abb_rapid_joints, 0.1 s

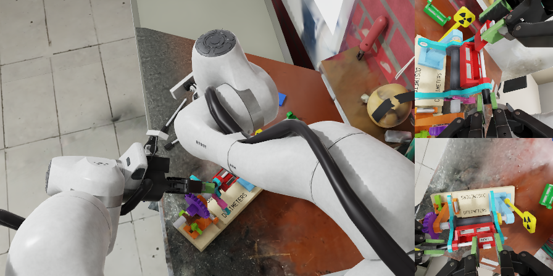R joints 29 -1 -14 -121 -6 119 -15, 523 -116 271, 0 -9 -100, 56 -83 8, 28. L joints -22 6 13 -136 -76 111 78, 447 -52 223, -10 -89 -44, -51 -33 80, 13. Camera 2 62 1208, 50 -13 -86, -25 -97 0
T_ROB_R: MoveAbsJ [28.7,-0.6,-14.4,-120.7,-5.7,118.8,-15.3], vmax, fine, tool0;
T_ROB_R: g_MoveTo 27.6;
T_ROB_L: MoveAbsJ [-21.6,6.0,12.8,-135.7,-76.3,110.7,77.7], vmax, fine, tool0;
T_ROB_L: g_MoveTo 13.4;

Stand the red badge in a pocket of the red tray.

T_ROB_R: MoveAbsJ [28.8,-0.2,-14.3,-121.3,-6.1,119.5,-14.8], vmax, fine, tool0;
T_ROB_R: g_MoveTo 0.5;
T_ROB_L: g_MoveTo 0.0;
